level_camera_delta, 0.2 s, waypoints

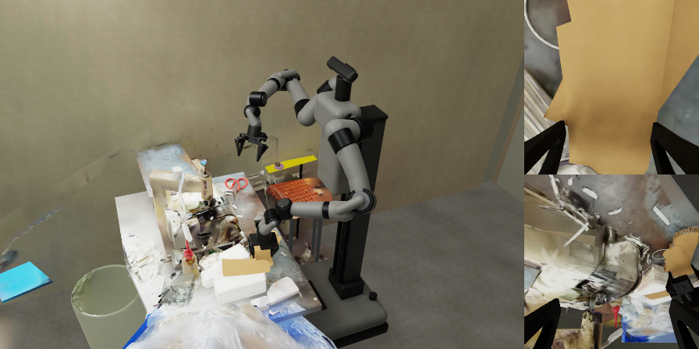R -58 1053 1679, -22 89 -40, 88 1 -47, 89. L 1 1285 1313, -4 100 -1, 99 4 15, 67. Camera 1320, 0 56 83, 100 0 0

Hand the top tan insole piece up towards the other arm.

R501503493499499500499 L501488513500500500494
